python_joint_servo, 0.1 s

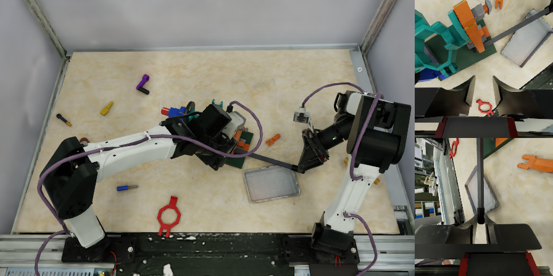R joints -16 119 73 -84 -44 -86, 234 -274 50, -26 81 -52, 67 -24 -70, 18. L joints -53 100 73 -31 -1 -8, 244 -27 97, 33 -42 -85, -72 -69 6, 43. Camera -167 -35 953, 49 4 -87, 1 -100 -4
right.servo_j([-0.275, 2.079, 1.270, -1.470, -0.775, -1.502])
right.gripper.move(0.018)
left.servo_j([-0.933, 1.746, 1.268, -0.538, -0.024, -0.136])
left.gripper.move(0.043)

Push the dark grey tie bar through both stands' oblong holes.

right.servo_j([-0.158, 2.071, 1.270, -1.366, -0.872, -1.324])
right.gripper.move(0.000)
left.gripper.move(0.044)
